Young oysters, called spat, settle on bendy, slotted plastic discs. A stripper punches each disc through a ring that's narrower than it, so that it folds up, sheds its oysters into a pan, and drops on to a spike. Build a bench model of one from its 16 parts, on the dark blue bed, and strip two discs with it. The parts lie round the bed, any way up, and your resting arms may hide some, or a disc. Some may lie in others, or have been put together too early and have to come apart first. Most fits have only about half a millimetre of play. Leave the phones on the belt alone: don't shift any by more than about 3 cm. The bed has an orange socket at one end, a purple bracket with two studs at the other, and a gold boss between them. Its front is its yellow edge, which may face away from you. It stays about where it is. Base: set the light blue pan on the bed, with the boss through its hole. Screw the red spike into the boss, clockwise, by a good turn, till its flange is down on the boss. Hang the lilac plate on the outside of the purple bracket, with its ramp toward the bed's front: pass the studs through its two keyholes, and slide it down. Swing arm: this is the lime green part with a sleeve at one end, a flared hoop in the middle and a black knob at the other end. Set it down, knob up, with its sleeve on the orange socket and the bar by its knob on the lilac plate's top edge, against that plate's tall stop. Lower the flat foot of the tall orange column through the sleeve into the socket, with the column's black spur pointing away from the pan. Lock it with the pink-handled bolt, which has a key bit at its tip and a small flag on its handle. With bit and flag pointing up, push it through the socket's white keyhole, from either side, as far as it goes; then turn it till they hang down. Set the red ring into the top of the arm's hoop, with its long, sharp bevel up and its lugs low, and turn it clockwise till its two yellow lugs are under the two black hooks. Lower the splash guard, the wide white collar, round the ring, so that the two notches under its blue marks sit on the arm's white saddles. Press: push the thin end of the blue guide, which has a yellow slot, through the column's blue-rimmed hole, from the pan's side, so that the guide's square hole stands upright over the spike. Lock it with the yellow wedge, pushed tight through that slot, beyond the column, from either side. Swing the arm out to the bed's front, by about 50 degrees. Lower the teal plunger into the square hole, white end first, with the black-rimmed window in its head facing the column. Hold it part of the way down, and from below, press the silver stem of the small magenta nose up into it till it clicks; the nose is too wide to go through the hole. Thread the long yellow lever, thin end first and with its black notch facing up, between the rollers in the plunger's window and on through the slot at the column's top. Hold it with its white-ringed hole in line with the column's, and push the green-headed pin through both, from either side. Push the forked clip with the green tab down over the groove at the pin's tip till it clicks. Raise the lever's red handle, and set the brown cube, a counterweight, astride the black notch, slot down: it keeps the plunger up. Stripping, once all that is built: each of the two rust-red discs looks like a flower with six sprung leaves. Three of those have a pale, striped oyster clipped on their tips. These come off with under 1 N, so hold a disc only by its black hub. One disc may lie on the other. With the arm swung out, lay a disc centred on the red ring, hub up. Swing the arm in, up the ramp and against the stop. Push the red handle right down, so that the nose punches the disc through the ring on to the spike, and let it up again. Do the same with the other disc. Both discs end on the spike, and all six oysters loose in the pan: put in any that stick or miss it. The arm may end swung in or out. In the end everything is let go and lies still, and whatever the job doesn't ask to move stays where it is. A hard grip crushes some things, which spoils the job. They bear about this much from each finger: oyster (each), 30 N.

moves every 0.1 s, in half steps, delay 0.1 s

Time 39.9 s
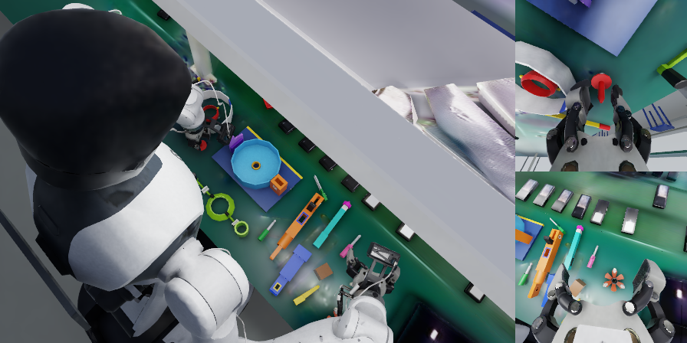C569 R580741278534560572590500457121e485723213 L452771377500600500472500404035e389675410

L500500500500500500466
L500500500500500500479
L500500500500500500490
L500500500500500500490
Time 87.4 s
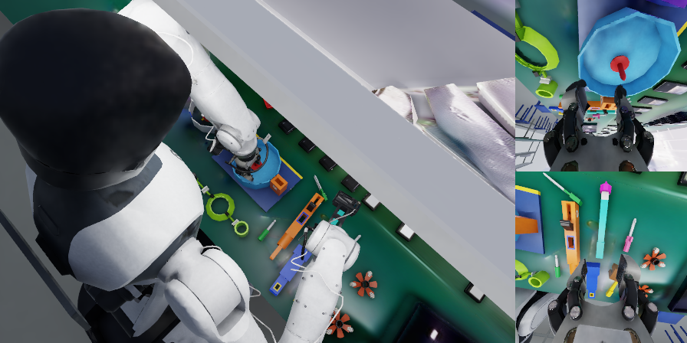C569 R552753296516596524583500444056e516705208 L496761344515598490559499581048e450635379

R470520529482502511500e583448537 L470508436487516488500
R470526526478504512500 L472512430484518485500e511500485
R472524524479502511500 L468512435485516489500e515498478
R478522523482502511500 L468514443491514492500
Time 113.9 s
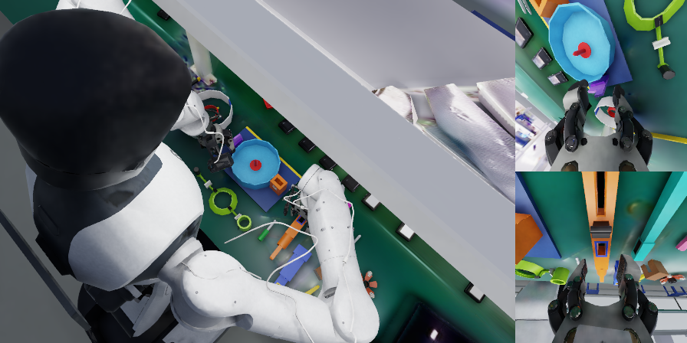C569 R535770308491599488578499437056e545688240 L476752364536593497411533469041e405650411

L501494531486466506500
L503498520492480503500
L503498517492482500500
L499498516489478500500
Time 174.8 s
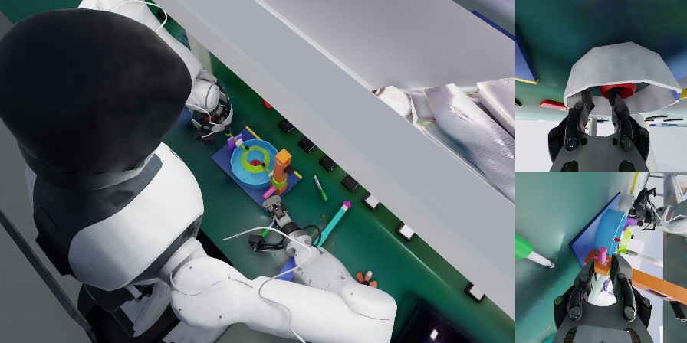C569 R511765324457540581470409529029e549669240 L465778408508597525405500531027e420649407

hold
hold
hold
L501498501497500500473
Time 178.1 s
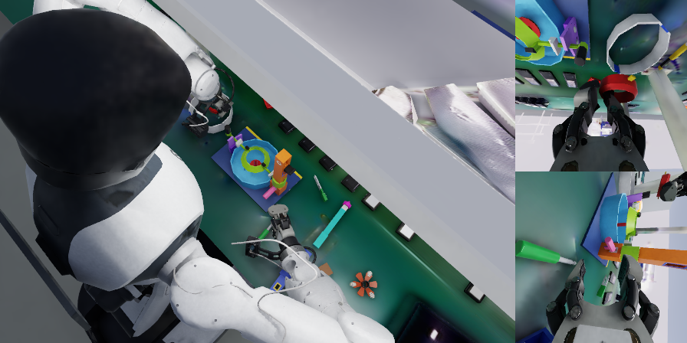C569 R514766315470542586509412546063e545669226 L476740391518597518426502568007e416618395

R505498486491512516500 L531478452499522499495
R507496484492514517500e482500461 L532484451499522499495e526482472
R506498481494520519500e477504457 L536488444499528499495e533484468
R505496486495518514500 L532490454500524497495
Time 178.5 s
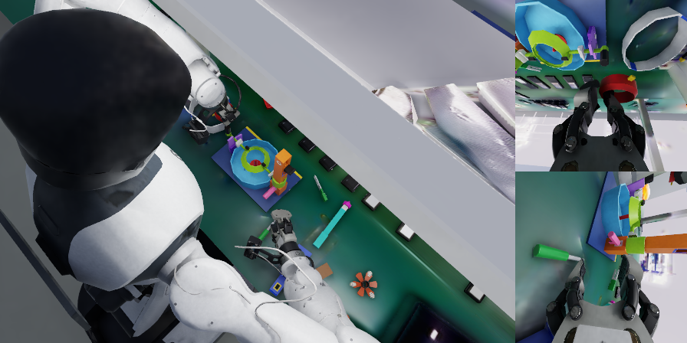C569 R516766311475544586526417550063e542669220 L483737380522597512440503580007e421615390

R502498486493516516500 L534498455500522497495
R507498484494520519500 L538504445499526499495
R505500486496516516500 L531504449497522500495
R504498484495516517500 L531512452496522499495
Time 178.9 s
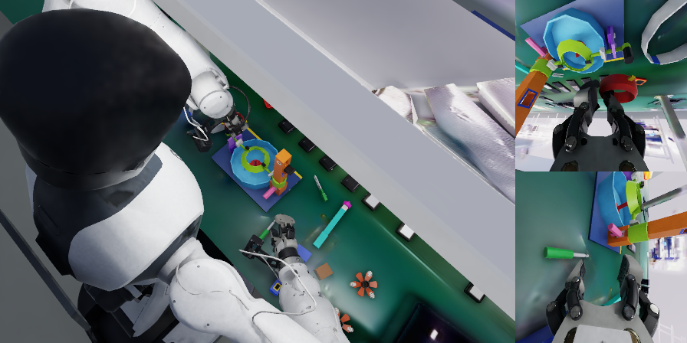C569 R516766307480545587541423549063e537669213 L489737370524597508454505589007e427615386

R505500480492520520500 L536520446497528497495
R505496486495518514500 L527520454497522500495e539508476
R507496487495518514500 L526526458497522500495e540514475
R508498483492520520500 L530536457496526499495
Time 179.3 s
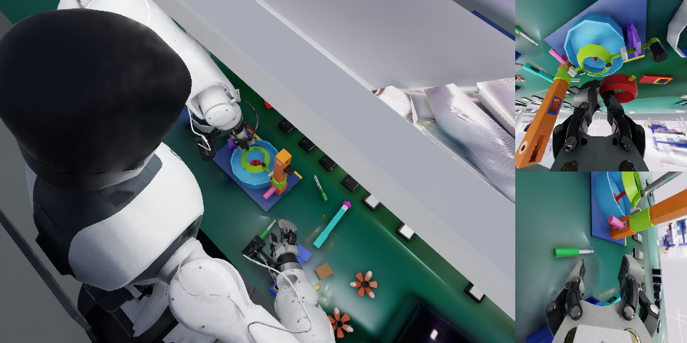C569 R517767303486548587557432547063e531670205 L496740360526596501470507595007e435618383

R507496487493516516500 L520532464497522500495
R511492488496518513500 L519540468497522500495
R511494485495520517500e458504466 L523552467496526499495
R507498484493516516500e472498480 L515548473496520502495
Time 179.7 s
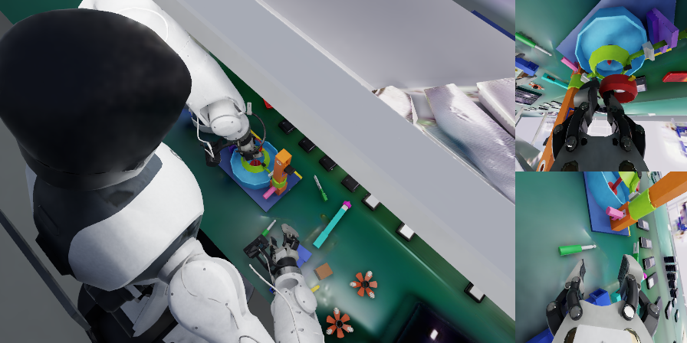C569 R519767299491551585571443542063e521672196 L501749353527596493489510599007e441622380

R507498484495520514500 L505522489499508501495
R508500480495528517500 L501506499
R505502477495532520500
R505500477495532520500
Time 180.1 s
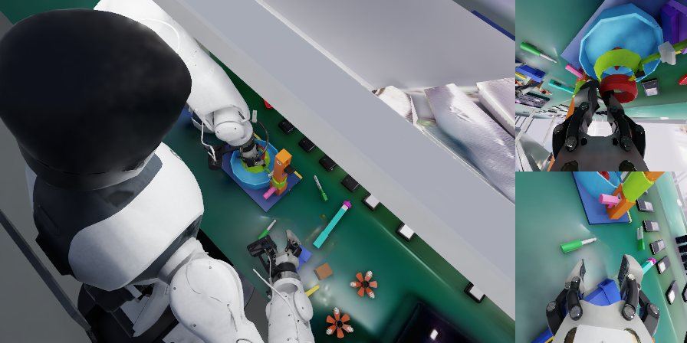C569 R521767295501555584584454529063e514672191 L501751351526596492492511599007e444626379

R506498476494530521500
R508498477494530521500
R508498477492530520500
R506500476492530520500e473488488
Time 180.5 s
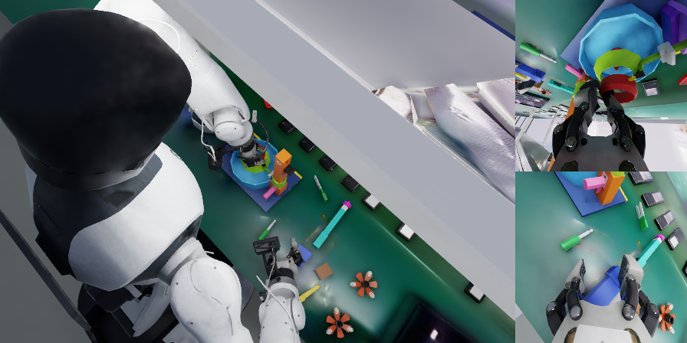C569 R522768290510560579594469511063e506671187 L501752351526596492492511599007e444626379

R508498477494530519500e477486489
R506500476491530519500
R508500477495532517500
R508498480498534514500
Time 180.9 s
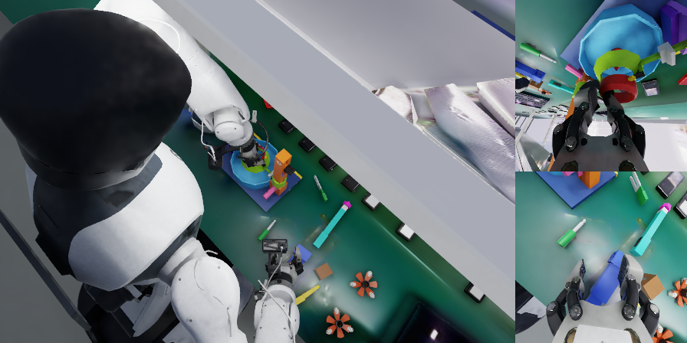C569 R524768284519566572598482490063e499670185 L501752351526596492492511599007e444626379

R505500480496534513500
R505498483498534514500
R505498483496534516500
R506500481495534514500e484500496
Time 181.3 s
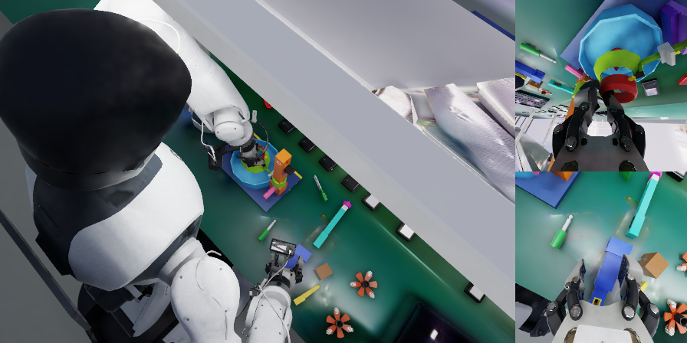C569 R526769279530572563594491466063e493670183 L501752351526596492492511599007e444626379

R507498484495530511500e490500499
R502500486495524511500
R501500490497520509500
R503498497499510504500
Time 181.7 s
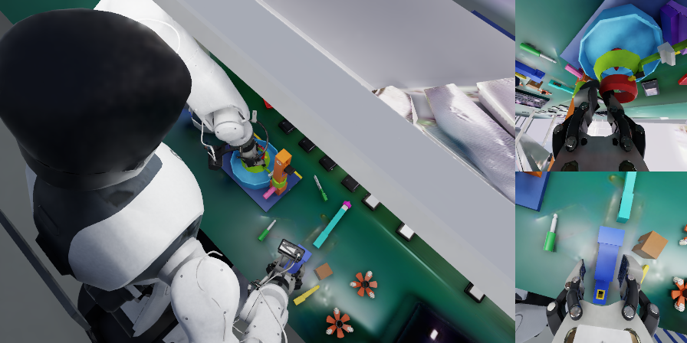C569 R527770275535577553586496449063e490670183 L501752351526596492492511599007e444626379

R501498499499508504500
R504498496499512504500
R505498494497516506500
R503500494497516506500
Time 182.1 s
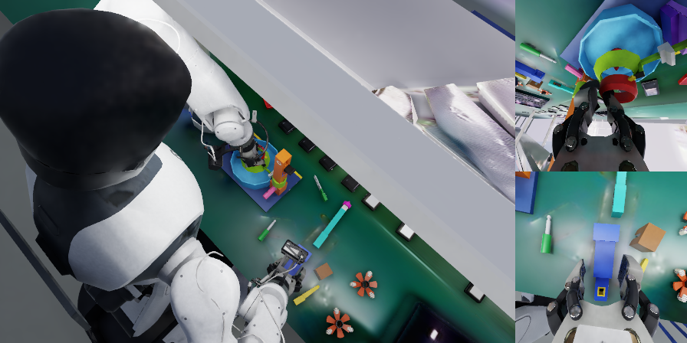C569 R527770273537580548581498441063e489671182 L501752351526596492492511599007e444626379

R504498498499512504500
hold
R502496504
R502496504
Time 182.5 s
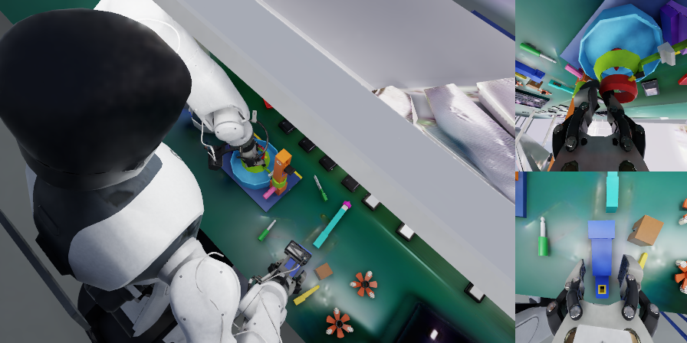C569 R527770273537581545578499437063e488672182 L501752351526596492492511599007e444626379

R500498503
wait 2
L500504500497502500495
L499508499496504502495
L500512500
L503512500
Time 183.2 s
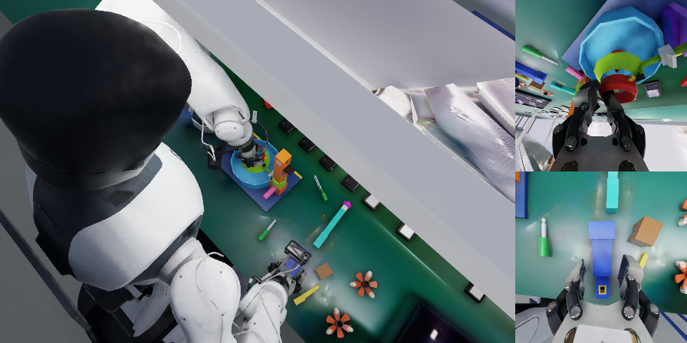C569 R528770273538581546578499437063e488672182 L501753351525596490494512599007e445627380

L501510499
L501510499
L503510500
L501510499
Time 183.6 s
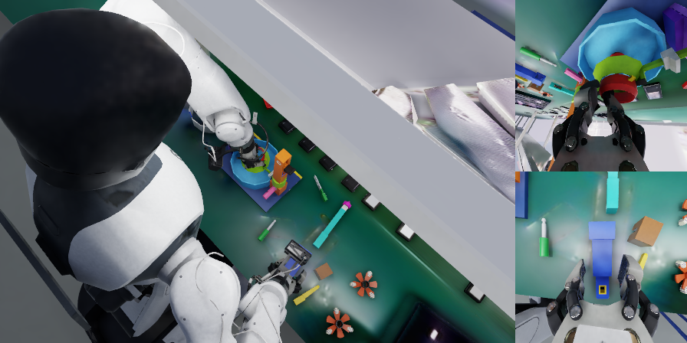C569 R528770273538581546578499437063e488672182 L501755351525596490494512599007e446628380

L500506500
hold
hold
hold
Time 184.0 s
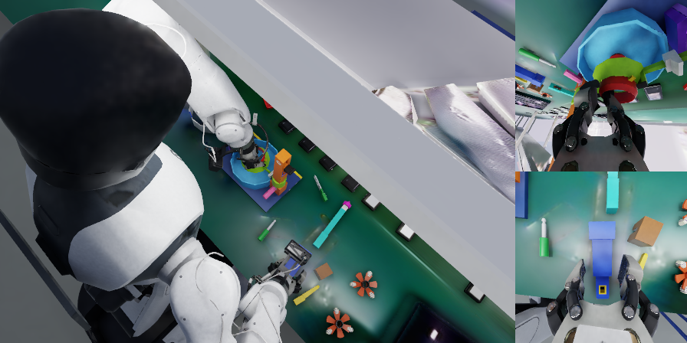C569 R527770273538581546578499437063e488672182 L501756351525596490494512599007e446629380

hold
L497500500500514500495
L494500500500528500495
L492500500499532501495
L490500502499530501495
L492500503500530500495
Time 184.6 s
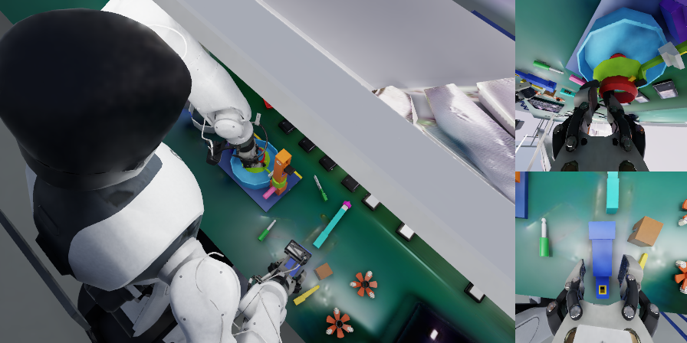C569 R527770273538581546578499437063e488672182 L499756351522596483516513598007e446628379

L492500503500532500495
L492500503501532501495
L492500503501530501495
L494500503500516500495
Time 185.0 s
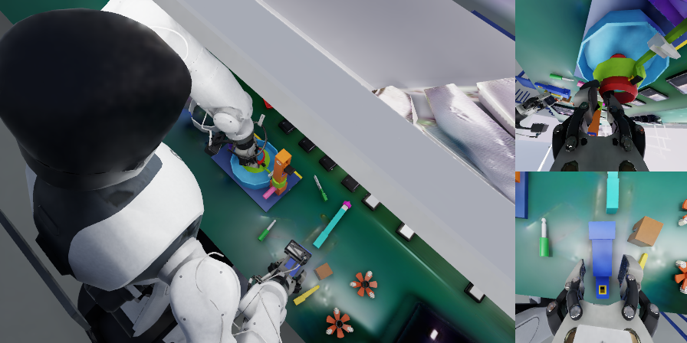C569 R527770273538581546578499437063e488672182 L498756351518596479538513592007e446628378

hold
hold
hold
L499500501500500500514
L499500501500500500512
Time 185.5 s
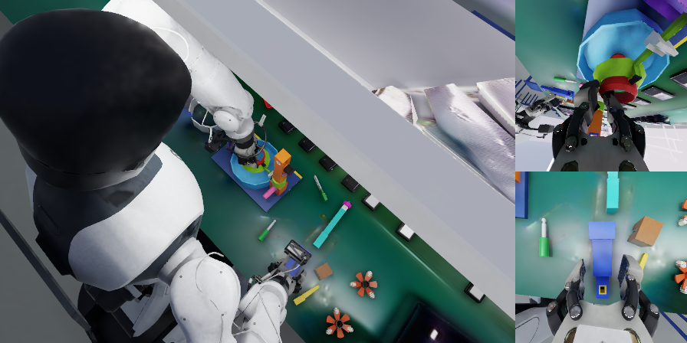C569 R527770273538581546578499437063e488672182 L497756351517596479539513591008e447628378

L500500500500500500509
hold
hold
hold
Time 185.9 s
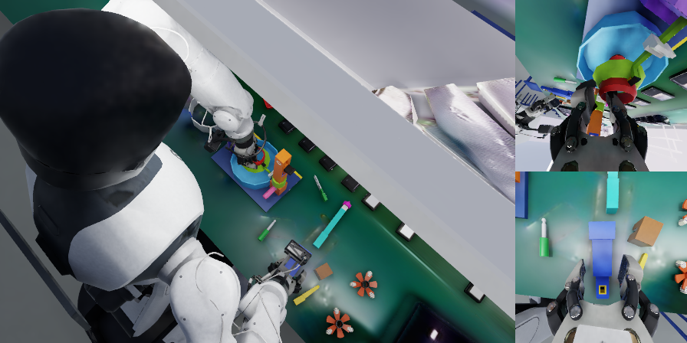C569 R527770273538581546578499437063e488672182 L497756351517596479539513591018e445626378

hold
L497470506
L491440513
L466456507503490497510
L442486495504482498510
L422502484503480500506
